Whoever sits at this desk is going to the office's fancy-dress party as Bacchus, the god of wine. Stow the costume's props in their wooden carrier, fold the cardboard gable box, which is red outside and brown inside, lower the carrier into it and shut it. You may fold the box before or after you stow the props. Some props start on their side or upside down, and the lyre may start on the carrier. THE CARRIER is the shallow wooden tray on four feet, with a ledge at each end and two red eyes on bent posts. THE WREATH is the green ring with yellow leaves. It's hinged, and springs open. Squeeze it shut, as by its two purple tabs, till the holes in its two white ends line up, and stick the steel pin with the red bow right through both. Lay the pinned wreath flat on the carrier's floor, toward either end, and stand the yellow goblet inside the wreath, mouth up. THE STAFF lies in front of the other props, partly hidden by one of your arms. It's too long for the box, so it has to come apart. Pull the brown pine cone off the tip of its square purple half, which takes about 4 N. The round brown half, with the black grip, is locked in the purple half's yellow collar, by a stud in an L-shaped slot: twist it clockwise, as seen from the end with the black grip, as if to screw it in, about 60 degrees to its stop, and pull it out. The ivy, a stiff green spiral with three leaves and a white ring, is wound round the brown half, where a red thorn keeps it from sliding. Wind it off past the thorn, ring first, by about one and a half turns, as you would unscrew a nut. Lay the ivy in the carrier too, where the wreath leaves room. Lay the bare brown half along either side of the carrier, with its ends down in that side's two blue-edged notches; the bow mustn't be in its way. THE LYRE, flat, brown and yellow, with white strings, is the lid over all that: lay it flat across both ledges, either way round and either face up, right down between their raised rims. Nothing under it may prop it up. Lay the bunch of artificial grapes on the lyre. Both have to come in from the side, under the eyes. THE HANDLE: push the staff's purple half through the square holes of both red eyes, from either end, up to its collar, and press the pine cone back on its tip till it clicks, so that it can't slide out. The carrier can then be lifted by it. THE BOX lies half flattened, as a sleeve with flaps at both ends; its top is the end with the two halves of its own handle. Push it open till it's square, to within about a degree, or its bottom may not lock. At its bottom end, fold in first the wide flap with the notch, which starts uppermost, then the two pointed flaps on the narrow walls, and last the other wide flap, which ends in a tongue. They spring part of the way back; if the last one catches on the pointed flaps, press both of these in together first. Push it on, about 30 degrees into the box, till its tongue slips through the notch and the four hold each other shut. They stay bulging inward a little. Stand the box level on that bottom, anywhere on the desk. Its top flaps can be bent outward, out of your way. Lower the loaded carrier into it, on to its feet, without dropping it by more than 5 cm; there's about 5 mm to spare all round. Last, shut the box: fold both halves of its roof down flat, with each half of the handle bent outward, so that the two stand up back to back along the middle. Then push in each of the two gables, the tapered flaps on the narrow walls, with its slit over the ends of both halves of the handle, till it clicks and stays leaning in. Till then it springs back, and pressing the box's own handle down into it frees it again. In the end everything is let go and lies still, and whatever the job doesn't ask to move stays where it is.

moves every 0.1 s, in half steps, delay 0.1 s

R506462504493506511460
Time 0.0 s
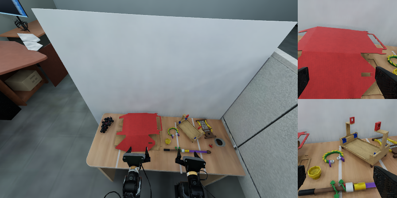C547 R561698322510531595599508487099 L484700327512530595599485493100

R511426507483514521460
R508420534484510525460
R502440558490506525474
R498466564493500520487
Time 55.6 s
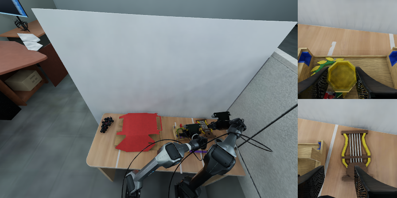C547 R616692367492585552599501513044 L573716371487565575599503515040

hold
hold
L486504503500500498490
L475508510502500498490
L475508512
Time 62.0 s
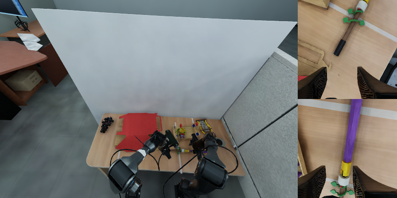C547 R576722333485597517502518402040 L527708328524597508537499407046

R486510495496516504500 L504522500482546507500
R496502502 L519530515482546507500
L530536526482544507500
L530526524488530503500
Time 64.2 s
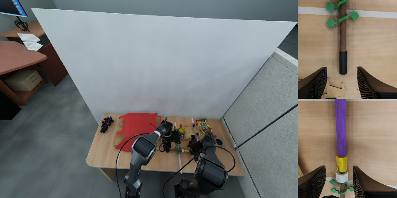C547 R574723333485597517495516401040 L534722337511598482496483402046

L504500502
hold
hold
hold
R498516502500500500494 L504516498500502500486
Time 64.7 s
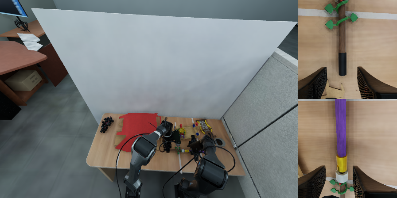C547 R574723333485597517495516401040 L534722337512598482495482402046

R496526504500500500494 L506528496500502500486
R494534502 L508534493498502498493
R494528500 L501528490
R494524500 L499526488
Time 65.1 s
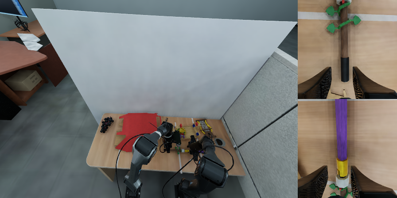C547 R574726333486597518494517402034 L536725338513598483494483402033

R494522500 L497524488
R494524500 L497524488
R494524500498498502500 L497524488
R494524500 L497524490
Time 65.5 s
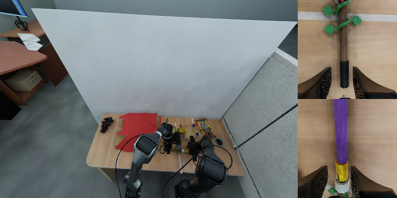C547 R574729334486597518494517402034 L537728337513597482494483402033

R494522498 L497524490
R494518498 L495520488
R496514496 L495514490
R496510496 L493510490
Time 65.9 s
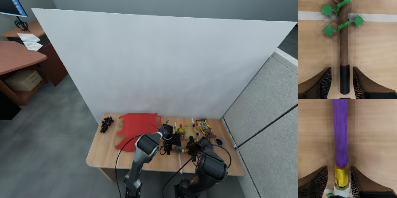C547 R574731335486597518495517402034 L537730337514598483494483402033

R496508496 L493508490
R496506496 L493506490
R496506494 L493506490
R496506496 L493506492
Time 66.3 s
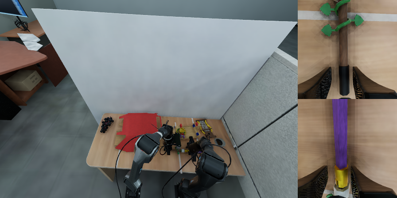C547 R574732334485597517495517402034 L537731336513597482494483402033

R498504496 L496504496
hold
hold
R500500500500500500474 L500500500500500500473
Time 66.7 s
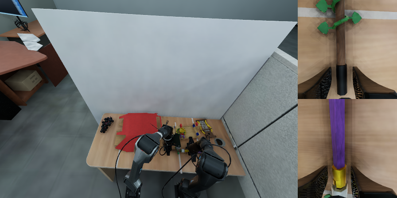C547 R573732334485597517495516401034 L537731335513597481494482402033

R500500500500500500474 L500500500500500500473
R500500500500500500486 L500500500500500500486
R500500500500500500490 L500500500500500500492
R500500500500500500490 L500500500500500500492
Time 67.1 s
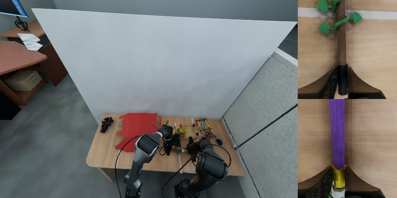C547 R573732334485597517495516401019 L537731336513597481494482402016

R500500500500500500490 L500500500500500500492
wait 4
R500494500 L500492500516500499490
R500488500496500500490 L500484502530500498490
R500482500 L500476500542500497490
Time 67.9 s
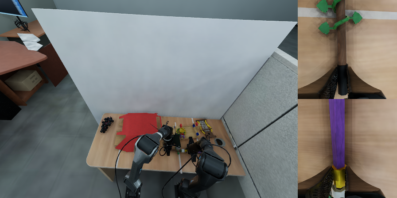C547 R573732334485597517495516401019 L537731335513598487495488401015

R502476504496500500490 L500470504546502497490
R502474504496498500490 L502466506548502497490
R507470508498500498490 L505462508550502495490
R507470510498500496490 L507460510552502495490
